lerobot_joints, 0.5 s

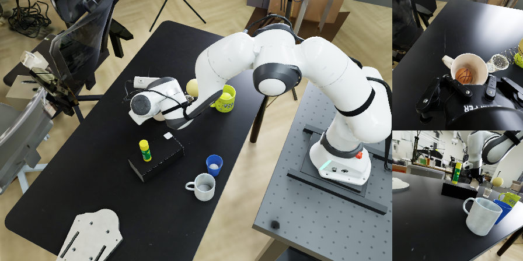R joints 16 52 -3 -86 -50 129 -59, 717 53 80, 23 -61 -76, -94 -35 0, 81. Camera 203 752 1156, 24 -50 -83, -90 -44 0
{"j1.pos": 16.5, "j2.pos": 51.6, "j3.pos": -2.7, "j4.pos": -86.0, "j5.pos": -50.3, "j6.pos": 129.2, "j7.pos": -59.5, "grip.pos": 93}

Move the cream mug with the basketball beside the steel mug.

{"j1.pos": 14.5, "j2.pos": 41.9, "j3.pos": 1.7, "j4.pos": -93.3, "j5.pos": -46.6, "j6.pos": 126.6, "j7.pos": -63.3, "grip.pos": 46}
